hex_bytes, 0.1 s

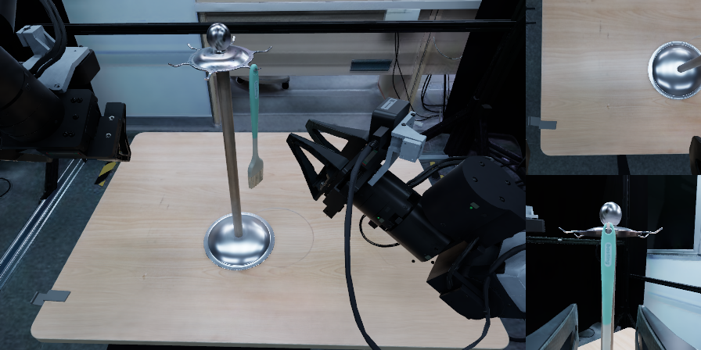R 50 236 332, -73 -35 59, 63 0 78, 38. L -228 248 322, 1 88 48, 100 0 -3, 98. Camera 557, -1 67 74, 100 2 0

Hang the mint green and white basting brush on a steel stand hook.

8008008008008008009C4800800800800800800000
